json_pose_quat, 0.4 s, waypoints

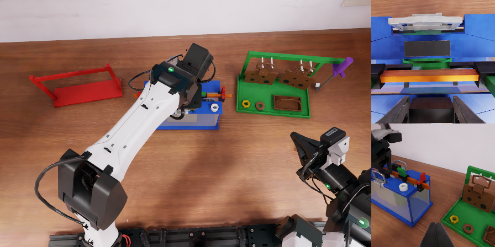R 233 -238 253, 85 48 -21, 49 -87 0, 0. L 388 27 163, 34 -2 -94, -4 -100 0, 35. Camera 72 27 797, 35 -1 -94, -4 -100 0
{"right": {"position": [0.233, -0.238, 0.253], "rotation": [0.160, -0.751, -0.200, -0.608], "gripper": 0.000}, "left": {"position": [0.388, 0.027, 0.163], "rotation": [0.004, 0.985, -0.021, 0.173], "gripper": 0.035}}

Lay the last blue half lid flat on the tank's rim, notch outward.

{"right": {"position": [0.233, -0.238, 0.252]}, "left": {"position": [0.393, 0.028, 0.157], "gripper": 0.000}}
